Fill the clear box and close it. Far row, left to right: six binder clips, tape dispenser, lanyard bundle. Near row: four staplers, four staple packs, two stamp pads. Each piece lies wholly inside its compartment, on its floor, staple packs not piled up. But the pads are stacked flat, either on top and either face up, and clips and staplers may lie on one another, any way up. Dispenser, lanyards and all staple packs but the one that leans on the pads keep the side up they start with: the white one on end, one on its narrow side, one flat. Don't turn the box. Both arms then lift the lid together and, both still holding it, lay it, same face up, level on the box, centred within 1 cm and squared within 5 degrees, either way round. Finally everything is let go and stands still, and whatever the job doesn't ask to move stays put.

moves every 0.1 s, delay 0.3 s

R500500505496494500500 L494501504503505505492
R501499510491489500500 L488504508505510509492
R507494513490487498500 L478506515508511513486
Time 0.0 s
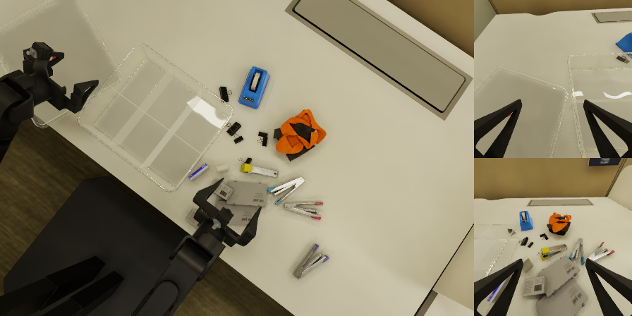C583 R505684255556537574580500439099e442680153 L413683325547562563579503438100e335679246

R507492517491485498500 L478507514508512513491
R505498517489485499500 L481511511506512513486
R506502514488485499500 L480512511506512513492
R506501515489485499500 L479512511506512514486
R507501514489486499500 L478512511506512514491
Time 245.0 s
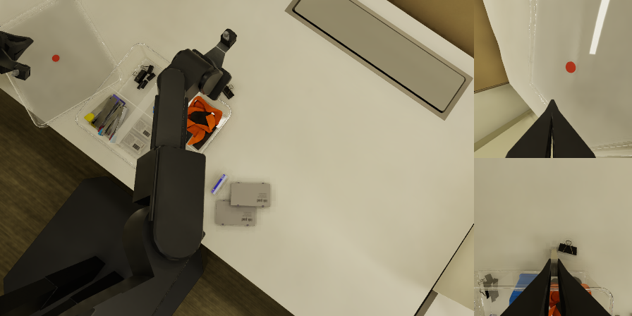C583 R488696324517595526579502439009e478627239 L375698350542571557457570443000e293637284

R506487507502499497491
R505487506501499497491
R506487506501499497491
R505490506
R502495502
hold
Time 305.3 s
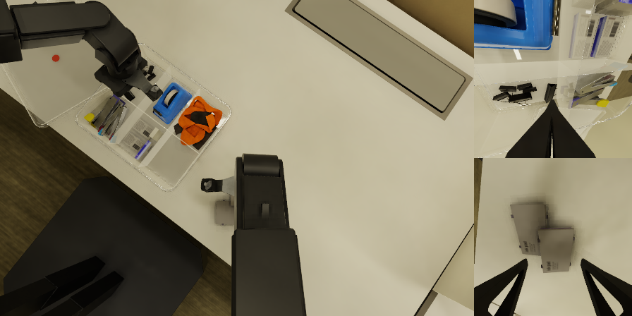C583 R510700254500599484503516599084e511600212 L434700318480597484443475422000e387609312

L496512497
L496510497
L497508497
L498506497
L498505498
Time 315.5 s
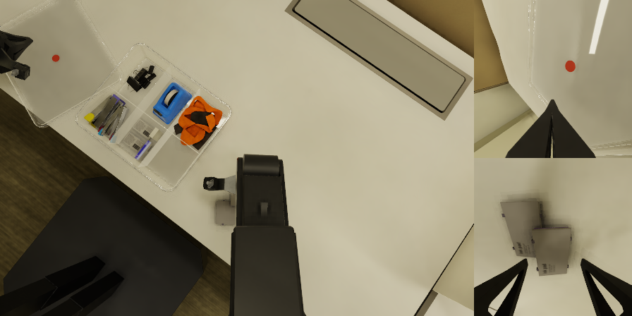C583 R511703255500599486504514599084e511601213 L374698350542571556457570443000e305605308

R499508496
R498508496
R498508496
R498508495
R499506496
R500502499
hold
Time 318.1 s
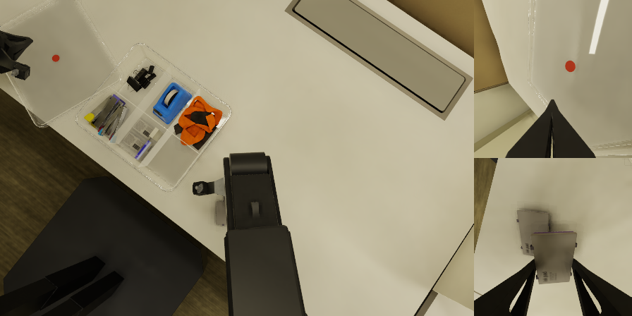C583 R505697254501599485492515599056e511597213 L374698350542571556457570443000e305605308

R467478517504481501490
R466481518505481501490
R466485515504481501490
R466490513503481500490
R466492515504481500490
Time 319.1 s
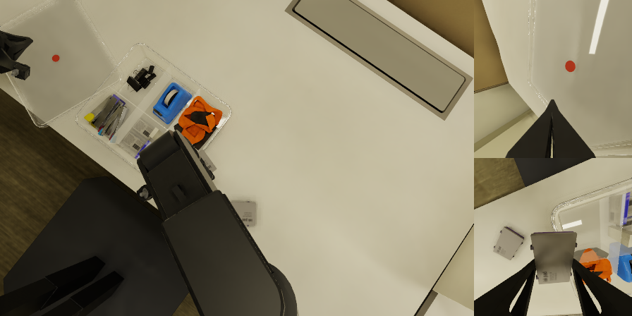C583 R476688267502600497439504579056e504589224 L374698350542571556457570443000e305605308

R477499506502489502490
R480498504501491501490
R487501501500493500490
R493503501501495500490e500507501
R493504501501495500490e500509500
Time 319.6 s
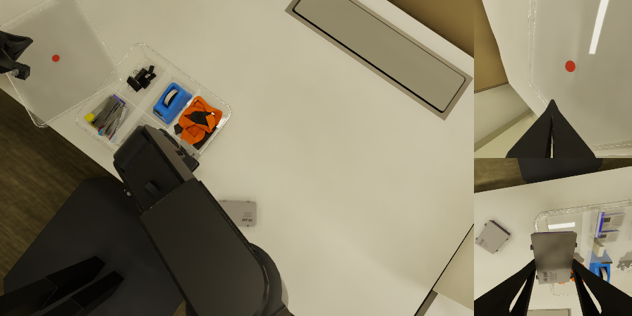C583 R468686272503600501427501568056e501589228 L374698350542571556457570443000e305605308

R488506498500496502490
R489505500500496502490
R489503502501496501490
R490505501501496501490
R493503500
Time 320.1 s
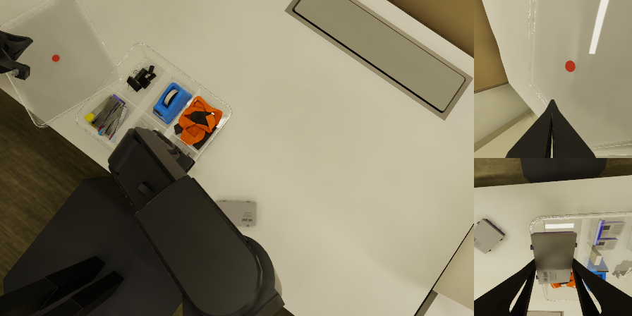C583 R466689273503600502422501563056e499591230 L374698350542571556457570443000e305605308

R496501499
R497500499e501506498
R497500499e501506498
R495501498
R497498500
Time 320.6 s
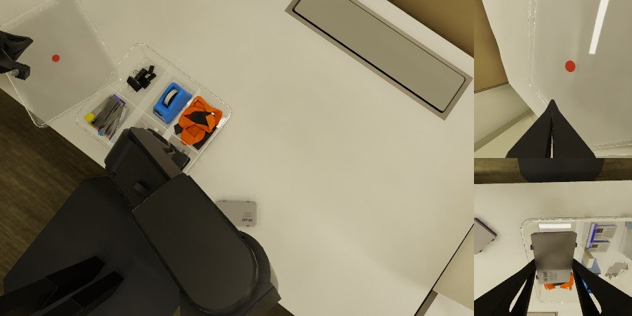C583 R464690273503600503421500561056e498592231 L374698350542571556457570443000e305605308

R498497500
R498497500
R499498500
hold
hold
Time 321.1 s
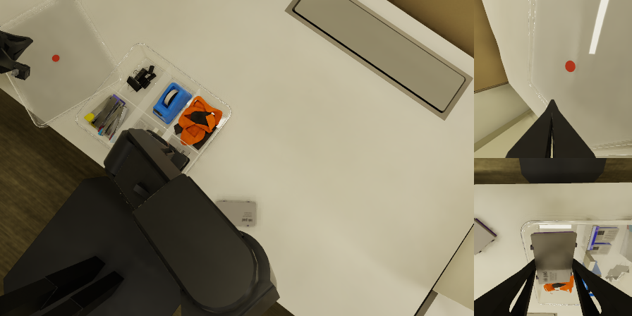C583 R463690273502600503420500560056e498594231 L374698350542571556457570443000e305605308

hold
R500503500
R498508500
R498512500
R498516499
R501516501
R502519501
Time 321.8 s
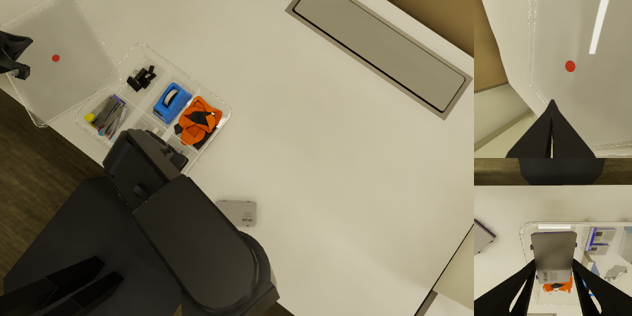C583 R462691273501600503420499560056e498595231 L374698350542571556457570443000e305605308

R501515501e497516501
R503512501e497514501
R500512501
R502511503
R502511503
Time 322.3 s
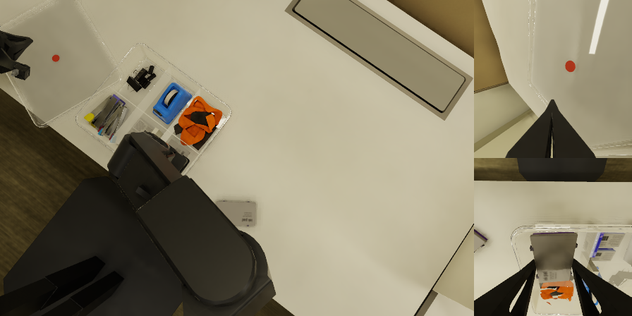C583 R462696273502600503419500559056e498599231 L374698350542571556457570443000e305605308

R502512501
R501513501
R501511501
R501507502
R501505501
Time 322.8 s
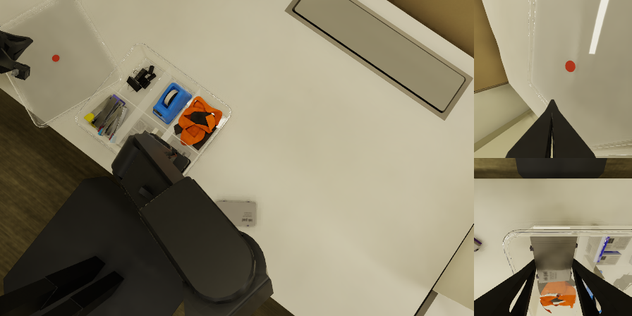C583 R462699273501600503420499560056e498601231 L374698350542571556457570443000e305605308

R501505501
R501505501
R501505501
R501504500
R501503499
hold
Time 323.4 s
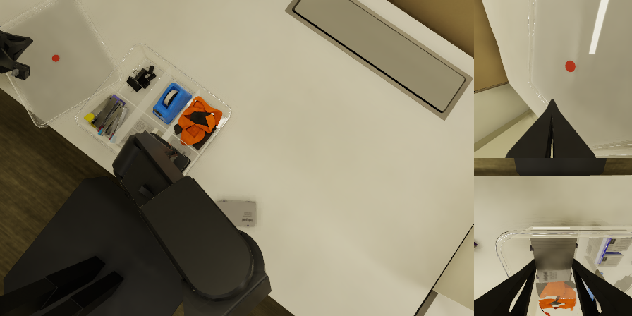C583 R462700274501600503420499560055e497602231 L374698350542571556457570443000e305605308

hold
hold
hold
R500500500500501499514
R500500500500501499509
R498500500500500501506
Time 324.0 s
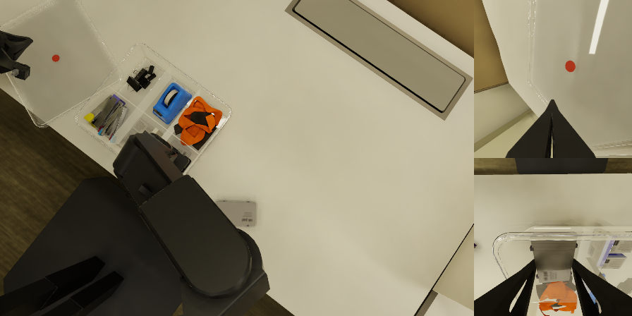C583 R462701274501600503420499560055e497603232 L374698350542571556457570443000e305605308

hold
hold
hold
R501493500
R501487500
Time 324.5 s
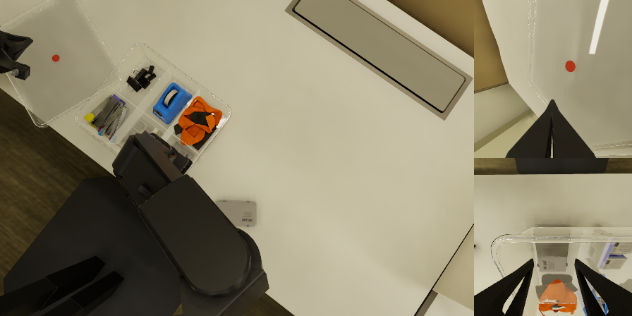C583 R462702274502600503420500560065e497603232 L374698350542571556457570443000e305605308

R500478501
R498470502
R501458504502500500500
R503452501
R510464494502507501500
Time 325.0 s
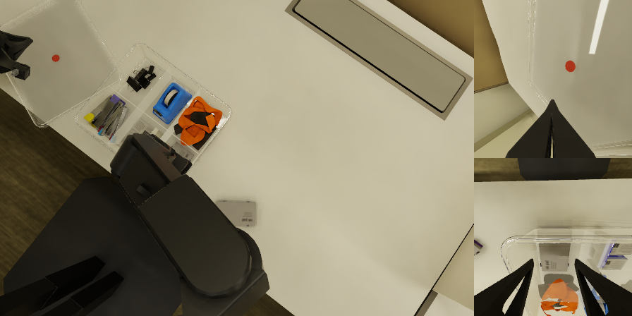C583 R462698273503600501420501560065e498601230 L374698350542571556457570443000e305605308

R519477486502513501500
R526490479501517502500
R523498474500517503500
R519502474500517503500
R519500477500517503500e517505468
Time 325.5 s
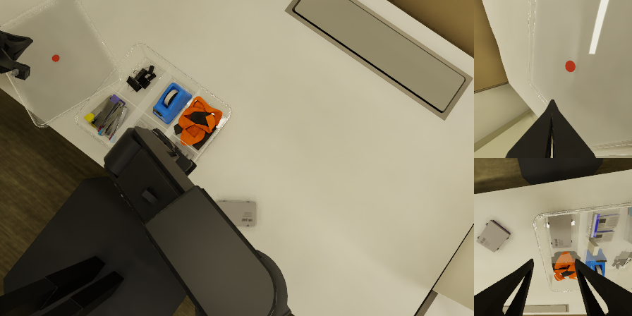C583 R469684271505600503430501571065e504595224 L374698350542571556457570443000e305605308

R521501478500517503505e515498470
R531501479500517499505
R533503479500519500508
R531506479500519501506
R527508477500519502509e509496472
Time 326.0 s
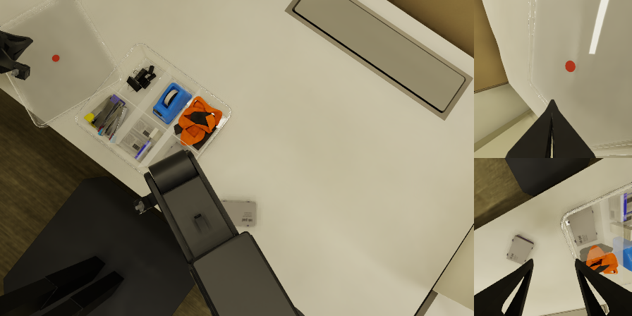C583 R481685258503600501457500590068e514600206 L374698350542571556457570443000e305605308

R528507478500519501506e509493474
R533508474498517498508
R533506480500518499506
R520503487500511500500
R512512488499508501500
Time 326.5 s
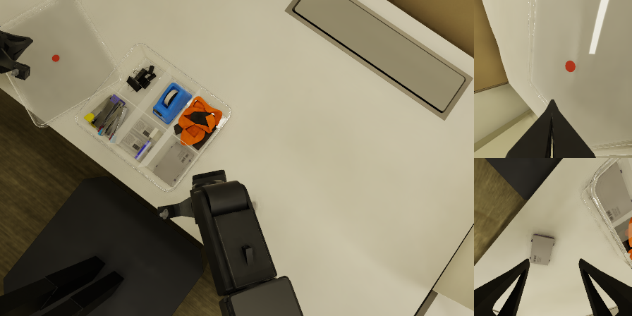C583 R494688248501600501487499599080e518601193 L374698350542571556457570443000e305605308

R507518492499506501500
R508520490498506501500
R506511494499504500500
R506509497
R503510498
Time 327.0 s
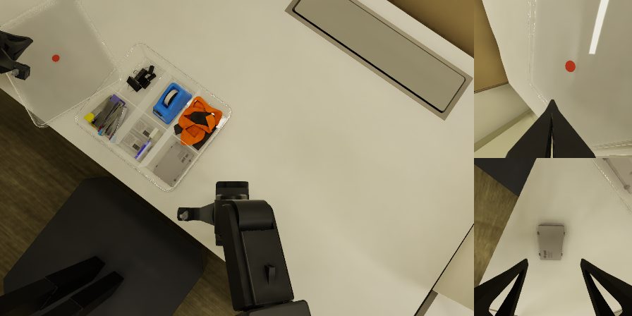C583 R500693244500600501501499600083e519602188 L374698350542571556457570443000e305605308

R502513496
R502511496
R501510498
R500510499
R499510499
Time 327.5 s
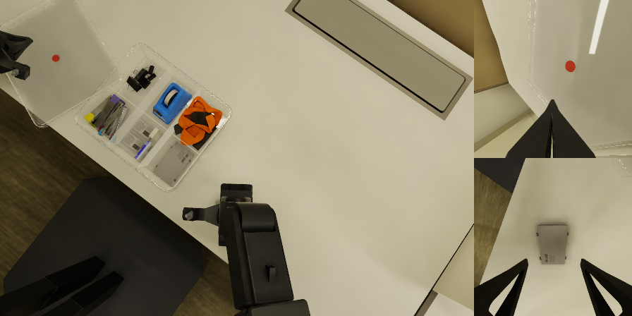C583 R502697243500600501504499600083e519605187 L374698350542571556457570443000e305605308

R499509498
R500506498
R500504498
R500503499
R500503498
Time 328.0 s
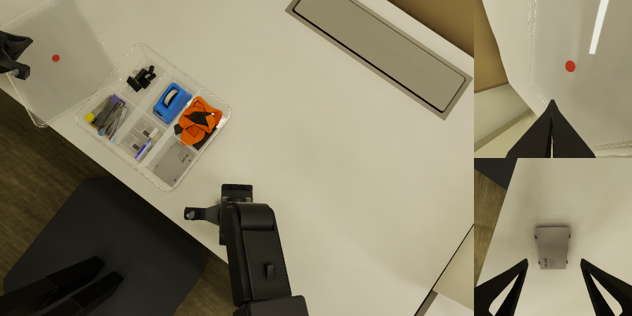C583 R502701243500600501504499600083e519606188 L374698350542571556457570443000e305605308

R500502498
R500502498
R499502499
hold
hold
hold
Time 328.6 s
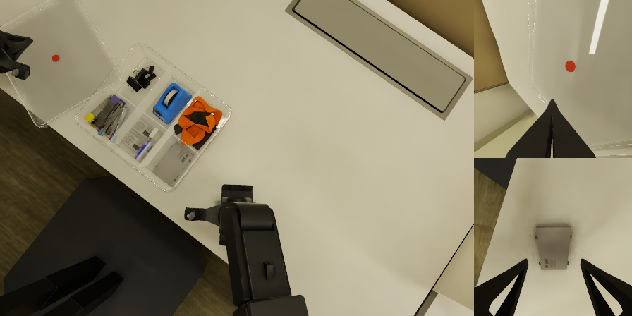C583 R502701243501600500504500600083e519607188 L374698350542571556457570443000e305605308

hold
R501505500
R501510499
R499510498
R499508498
R500506500
R500507500
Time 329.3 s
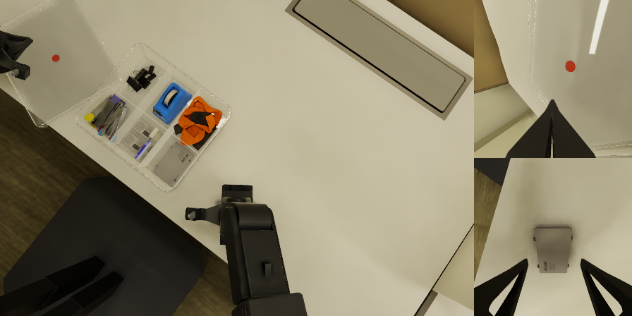C583 R502704242501600500504500600083e518608189 L374698350542571556457570443000e305605308

R500506499
R500506500
R501507500
R500505500
R499502499
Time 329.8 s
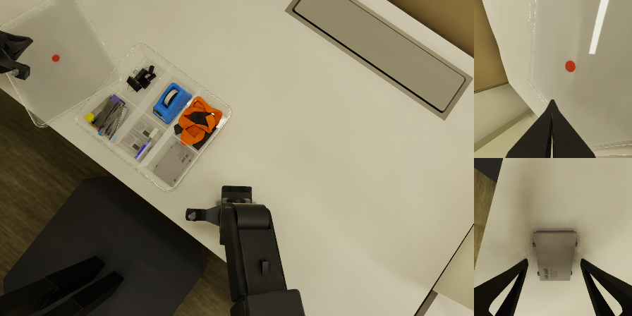C583 R502707242501600500504500600083e518610189 L374698350542571556457570443000e305605308

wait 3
R500500500
hold
R500500500501500500461
R500501500501500500461
R500500499500500500475
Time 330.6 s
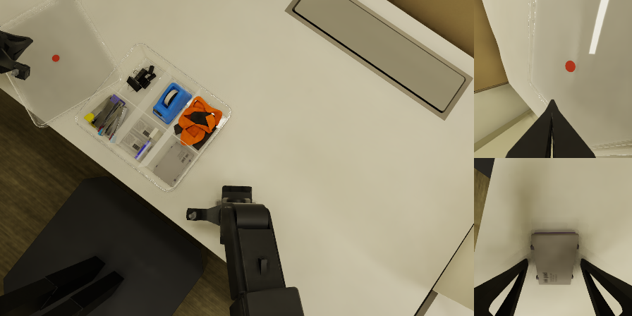C583 R502708242501600500504500600083e517611190 L374698350542571556457570443000e305605308

R500500499500500500490
R500500500500500500490
R500501499500500500490
R500490500
R500479499
R494473506501508501490
R492469513503515500490
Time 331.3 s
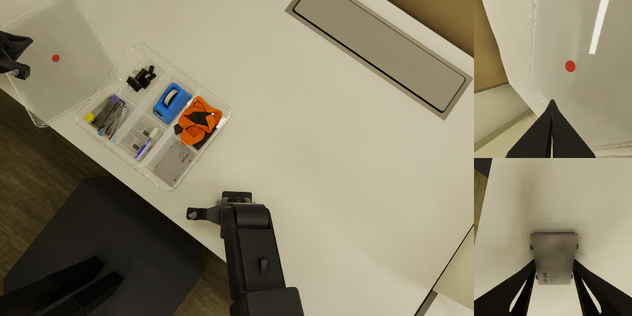C583 R502708242501600500504500600055e518610189 L374698350542571556457570443000e305605308

R492472521504516499490
R490476518503517500490
R490478517503517500490
R489478517503517500490
R488478516503517500490
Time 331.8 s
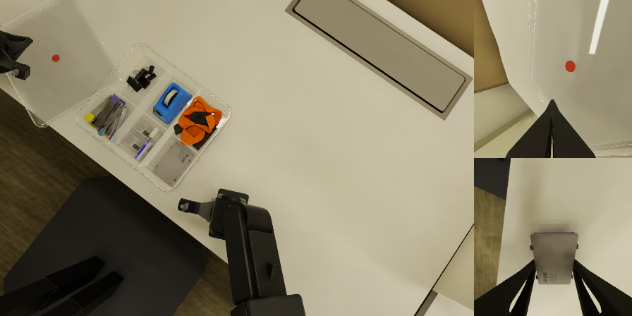C583 R498701243500600497526503597055e518610188 L374698350542571556457570443000e305605308

R487478516503516500490
R485478515503516501490
R485480515502517501490e499504498
R483483514502516501490e499506500
R480487513502516502490
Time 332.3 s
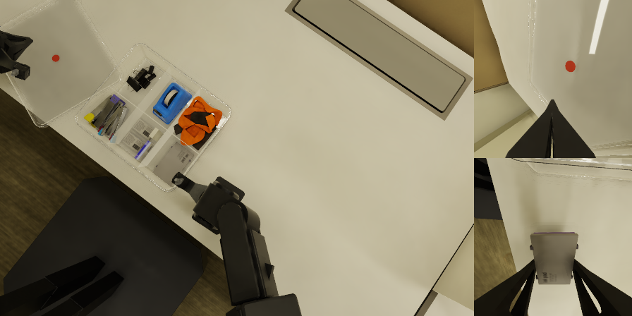C583 R493695248501600498557501582055e518610187 L374698350542571556457570443000e305605308

R476490511501515502490
R476489514502515502490
R476490513502515503490
R478492512502516503490e497499514
R478493512501516502490e497497517
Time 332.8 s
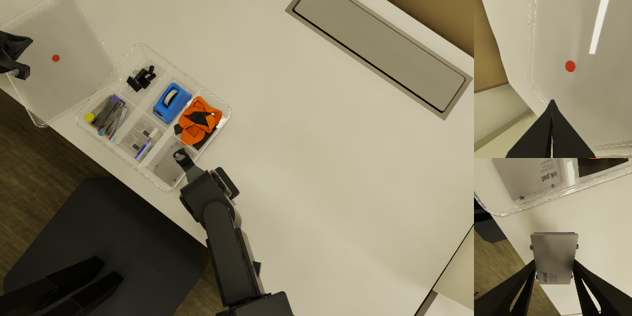C583 R489689254503600499582498557055e518612188 L374698350542571556457570443000e305605308

R480493511500514500490
R480489516502515501490
R480491514502515501490
R479493513502515502490e494498521
R476497511501515503490e493497523
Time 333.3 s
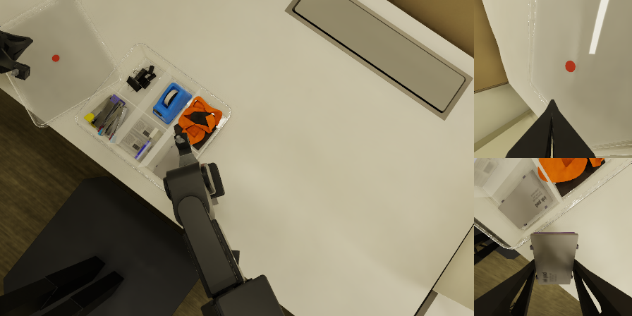C583 R481688259503600499598498522056e515615194 L374698350542571556457570443000e305605308

R480496510500514500490
R483490516502515500490
R482491515502516501490
R480492515502516502490e490498524
R478495512501516502490e489498525
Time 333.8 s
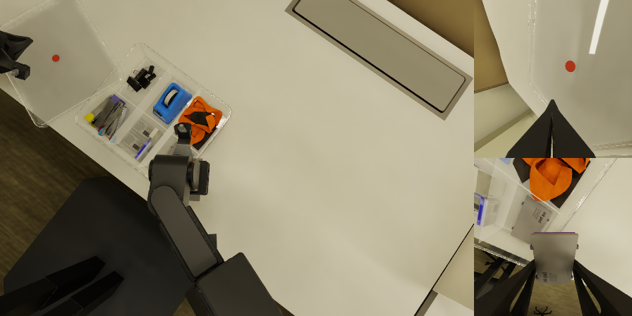C583 R475689263502600499599498488055e511618203 L374698350542571556457570443000e305605308

R482494513500515500490
R484493516502515501490
R486495515502515501490
R490498510500511501490e492501514
R492504505500506501490e494501510
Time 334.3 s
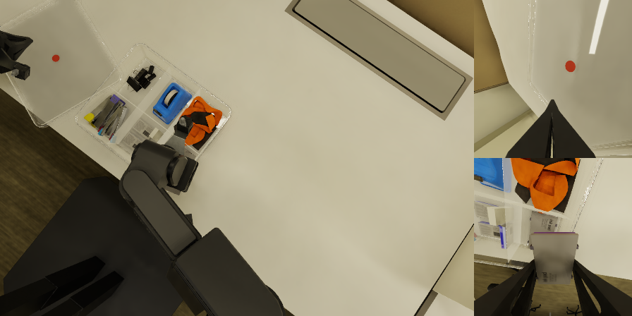C583 R467687268501600500590499457055e506620212 L374698350542571556457570443000e305605308

R498503506501505500490
R498504505499505501490
R495507504499505501490
R494506505500505501490
R495504505500505501490
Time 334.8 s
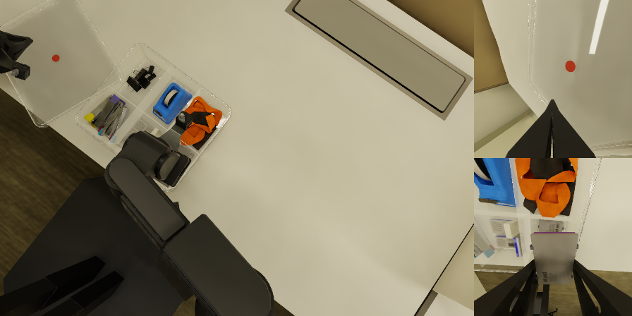C583 R464689271501600500584499445055e503623216 L374698350542571556457570443000e305605308

R497502504500504501490
R498499504
R499498503
R500498503
R500498503
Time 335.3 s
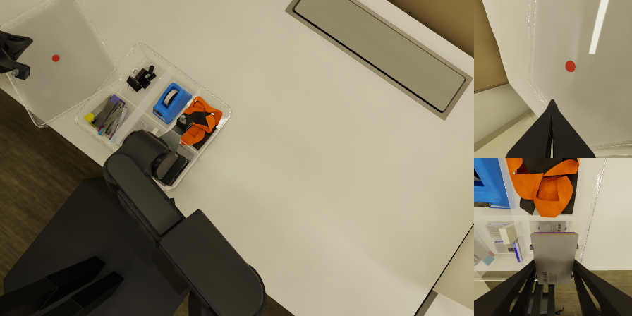C583 R463691272501600500580499440055e501626217 L374698350542571556457570443000e305605308

R499498502
R499499502
R499499502
hold
hold
hold
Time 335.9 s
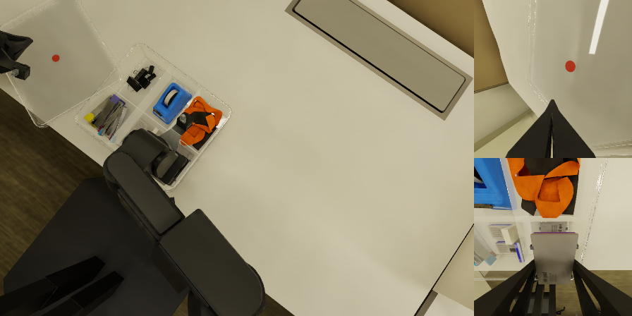C583 R462691272500600500580500440055e500626217 L374698350542571556457570443000e305606308

R500504502 L499508500
R499508503 L499516500
R498513501 L498523499
R498517498 L499523499
R499513497 L499515500
R501510499 L497512500
R501509501 L497510500
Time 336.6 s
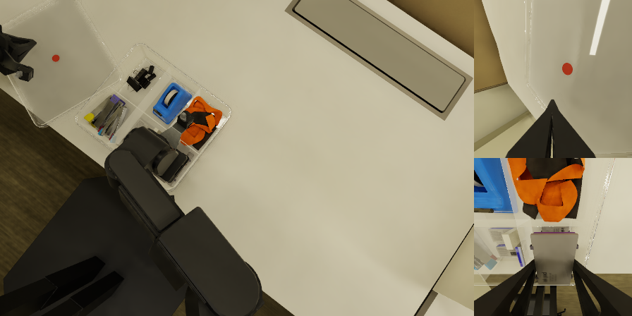C583 R462695273500600500580500440055e499627218 L375702350543571556458571443000e307608308

R500511500 L498511498
R500509498 L499509498
R500507499 L498510497
R500507500 L498510498
R499510499 L498512498
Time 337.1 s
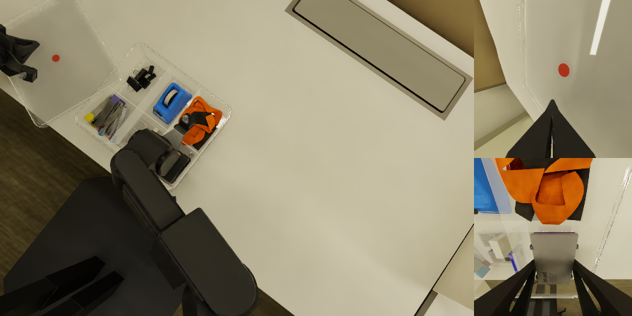C583 R462699273500600499579500439055e498630217 L375704350542571557458571443000e308610308

R499510498 L499511498
R499507498 L498509498
R500503499 L498507498
L498506498
L498506498
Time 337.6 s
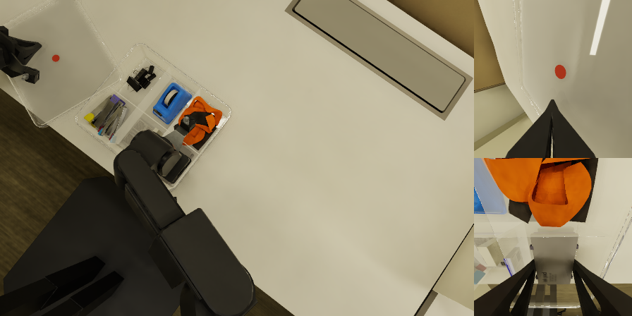C583 R462701273499600499579500439055e498632217 L375706350542571557458571443000e309611308

R500502500 L498506498
L499505498
L500503499
L499503499
L499502499
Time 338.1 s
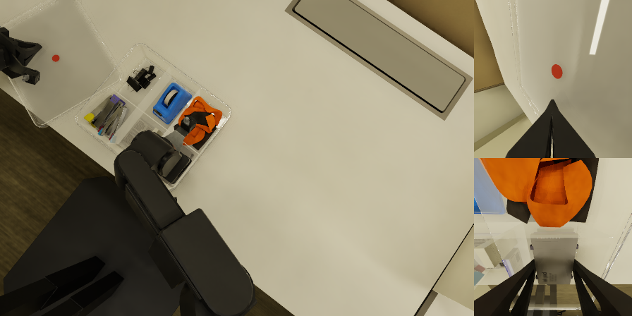C583 R462702273500600499579500439055e497632217 L375707350542571557458571443000e309612308

hold
hold
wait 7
R500500500500499500514 L497502496
R500500499500499500509 L494502493
R500493499500500500506 L490502488
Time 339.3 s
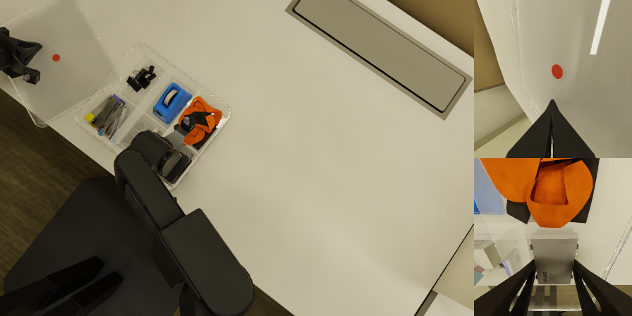C583 R462702273500600499579500439056e497632217 L375707350542570557458571444000e309612308

R500486499 L486502485
R500476501 L483503480
R500468502 L482503480
R503462505502498499500 L481503480
R504464502 L481503480
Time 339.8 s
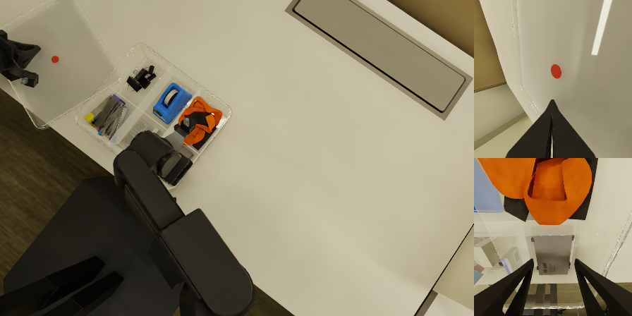C583 R461700272499600498579500438065e498631217 L373707348543569558459572445000e307612308

R498470500504497499500 L481503480
R493474500506496500500 L480503480
R482481502511494502495 L480503480
R476485506517492502495 L480503480
R470490505519492503494 L481503481
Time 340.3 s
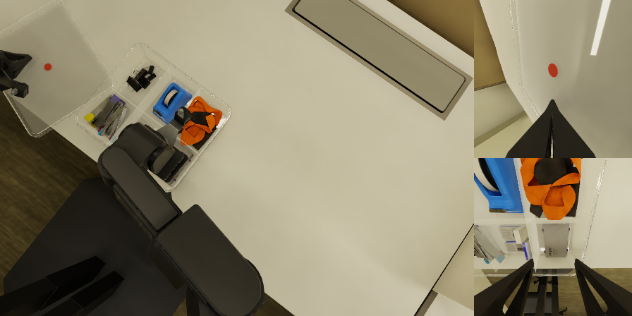C583 R460687274499600502580502440065e500626218 L368707341544569558459573445000e303610306

R465498497516491504500 L482503482
R466497499517491504495 L487493487500500500500
R467494502518492503500 L490484491502500499500
R466496501517492503495 L491472494505501495514
R465496501517491504500 L494463497508502492506
